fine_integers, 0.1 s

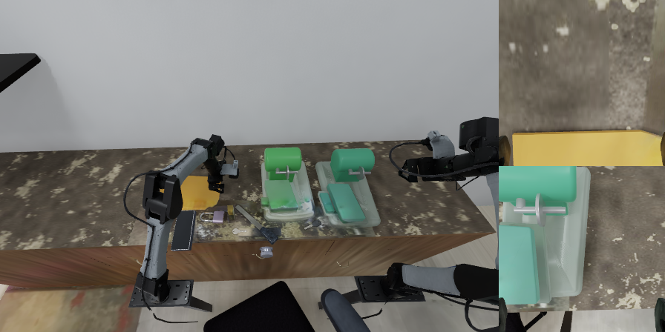R 275 -451 317, 50 -3 -87, -1 -100 3, 98. L 427 207 64, -1 -20 -98, -100 1 1, 97. Camera -91 69 838, 62 1 -79, -2 -100 -3
27479,-45144,31683,30040,40,8015,9820,42690,20658,6394,21051,-21175,2053,9706

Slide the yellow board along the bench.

27486,-45147,31696,30036,36,8024,9820,42895,20799,3517,20989,-21114,2097,9800
